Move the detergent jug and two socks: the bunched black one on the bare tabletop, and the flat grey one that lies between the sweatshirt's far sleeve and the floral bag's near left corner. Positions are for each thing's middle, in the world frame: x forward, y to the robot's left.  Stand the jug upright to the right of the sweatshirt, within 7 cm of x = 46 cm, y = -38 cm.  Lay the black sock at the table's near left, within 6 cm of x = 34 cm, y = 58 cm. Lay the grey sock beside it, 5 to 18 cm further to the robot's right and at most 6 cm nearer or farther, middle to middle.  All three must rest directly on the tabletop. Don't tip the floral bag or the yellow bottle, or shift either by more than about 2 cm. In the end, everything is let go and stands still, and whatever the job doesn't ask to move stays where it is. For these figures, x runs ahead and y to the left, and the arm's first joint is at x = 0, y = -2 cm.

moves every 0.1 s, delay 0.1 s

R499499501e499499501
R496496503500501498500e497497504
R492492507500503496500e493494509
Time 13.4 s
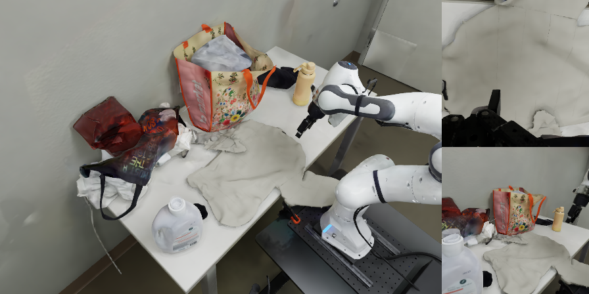C549 R585750477474597497436481425088e655658374

R485486511500504494500e488489515
R476480515501506491500e482485523
R467476517501507489500e476481529
R458474517501508486500e469478535
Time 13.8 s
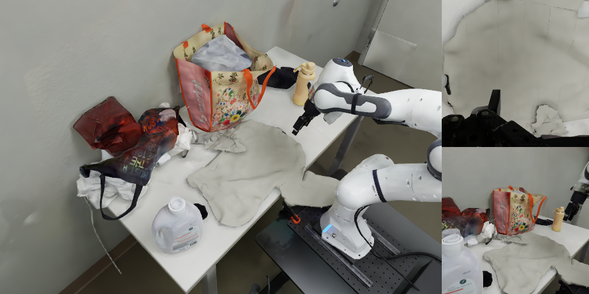C549 R580746479477597500433484428088e653656377

R448472516501508485500e463477540
R437472512502509484500e456477543
R425472507502509485500e450479545
R413474498503509486500e445481545
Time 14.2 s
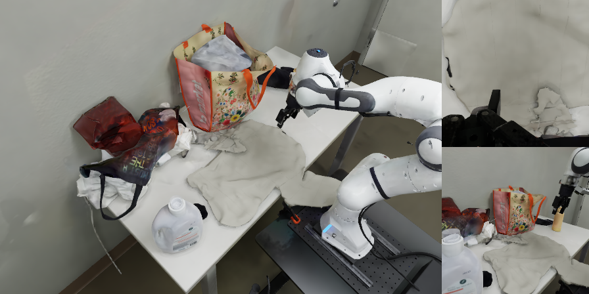C549 R564738481488599504426494433088e644651385

R403477488504509487500e440485545
R394480475504509489500e436489543
R389484462504508490500e433493541
R387488449504508492500e431498538
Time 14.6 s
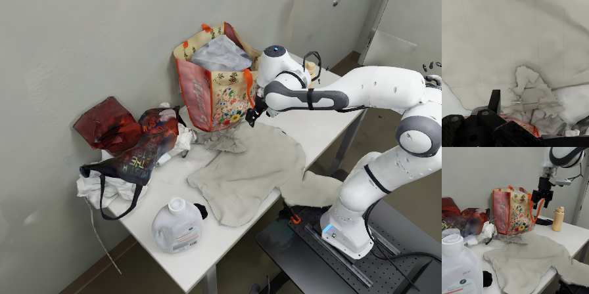C549 R534732475498600509421504439088e630647396

R388491436503508494500e430503534
R392494425501508496500e430507530
R399496415500508498500e431511526
R408497409499509499500e433515522
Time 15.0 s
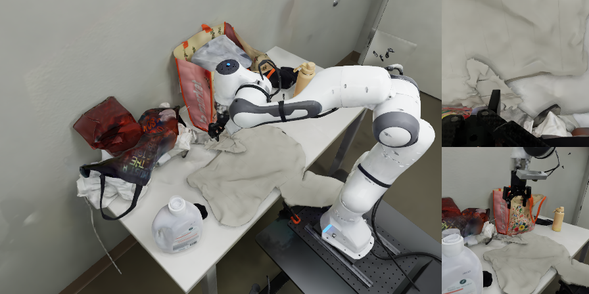C549 R501729452501599512418508444088e613647403

R418498405497509499500e436518518
R428498405496509499500e439520514
R439498408495509500500e443522511
R449497414494509500500e448522508
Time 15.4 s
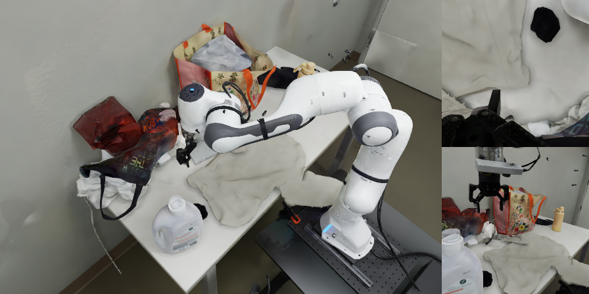C549 R477729420500600509414504449088e597651407

R459496422494509499500e454522505
R468495434494508499500e459521504
R475495446495507498500e465519503
R482496460496506498500e472516502
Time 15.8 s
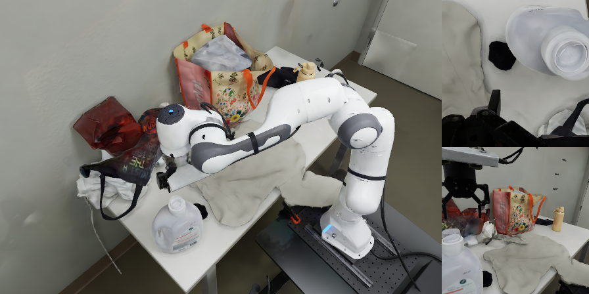C549 R465729395498600503411500455088e586655408

R488496475498505498500e479513502
R492497489499503498500e485509502
R496497498500502498500
R498497502
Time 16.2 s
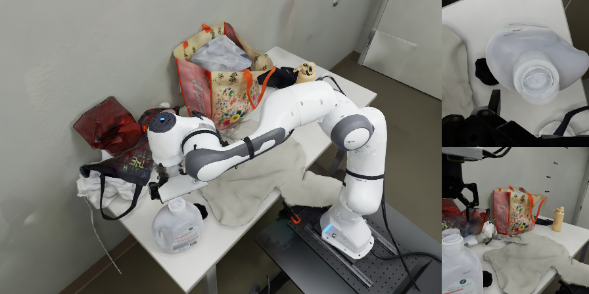C549 R461729386498600499409498458088e581658408

R500497503
R501498502
R501498502
R500498501
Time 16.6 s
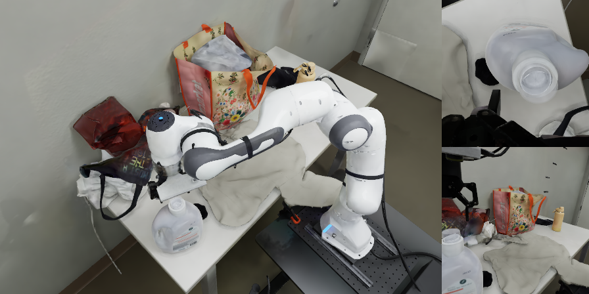C549 R461728386499600499409499458088e580659408

hold
hold
hold
hold
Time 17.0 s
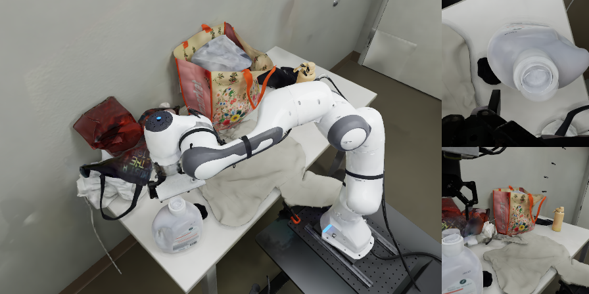C549 R461728386500600500409500459088e579659408

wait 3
R502513502
R502525504500501500500
R502526504
R500530504
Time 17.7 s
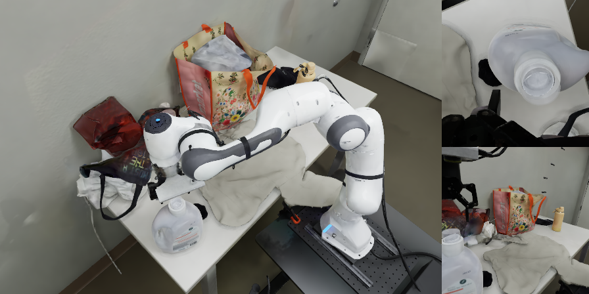C549 R461731386502600500409501459088e578660409

R499528504
R500527504
R500520505
R500517505
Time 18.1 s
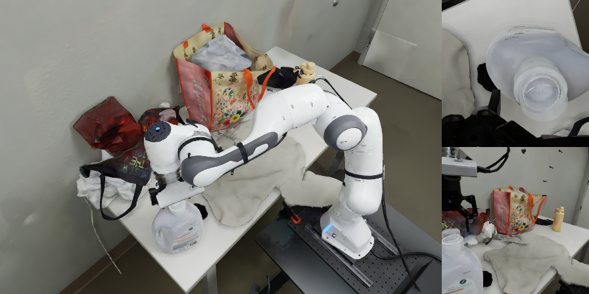C549 R461738386503600499409502459088e577661409

R500515506
R500515505
R500515505
R500515505
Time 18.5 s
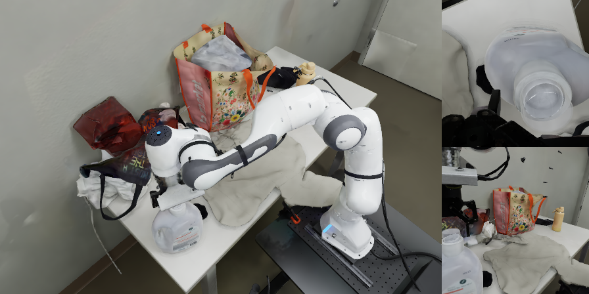C549 R461741386503600499409502459088e577661409

R500515506
R500514506
R500511506
R500508506
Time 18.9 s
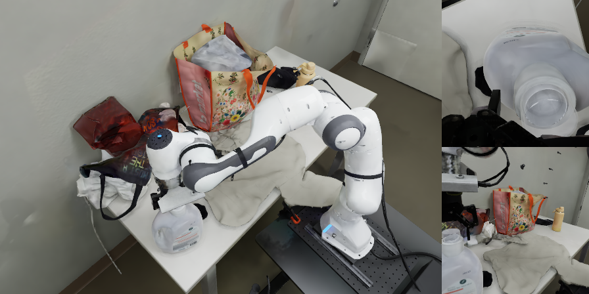C549 R461744386503600500409502459088e577661410

R500506506
R499505506
R501504505
R502501504
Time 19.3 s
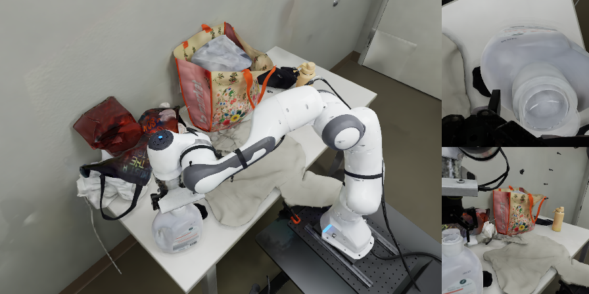C549 R460746386501600499408501460088e577661410

R503498502
R503496501
R503496500
R502498500
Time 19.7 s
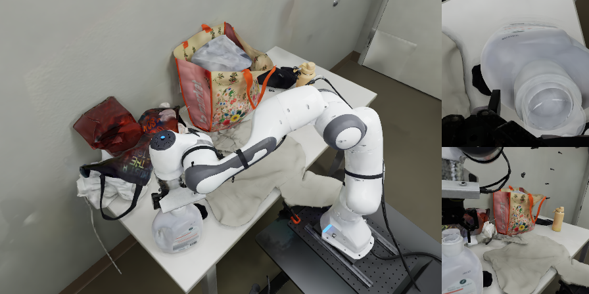C549 R461746387500600500408500460088e578660410

hold
hold
hold
R499501499
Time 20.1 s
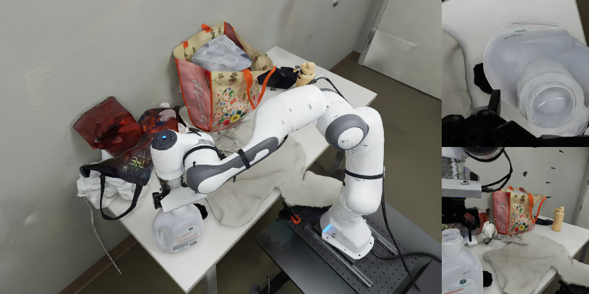C549 R461746388500600501408500460088e579660410

R499500498
R499500498
R499500498
R499500498
R499500498
R499500498499500500460
R498500499500500500460
R499500499500500500460
R499500499500499500460
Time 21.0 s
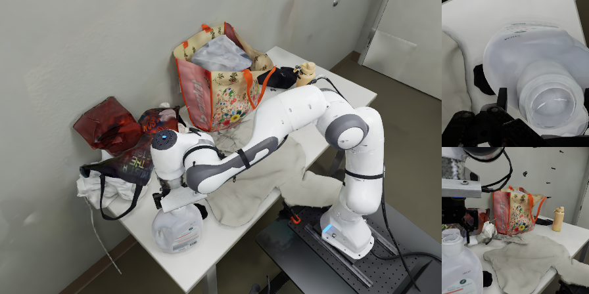C549 R461746387500600500408500460071e579660410

R499500499500499500460
R501501500500499499460
R502482501500499499460
R502463501500499499460
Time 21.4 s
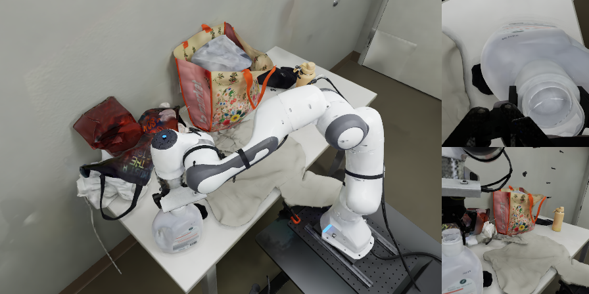C549 R461745387499600500408499460058e579660410

R512447511500500499460
R520433520
R529442529
R537455535
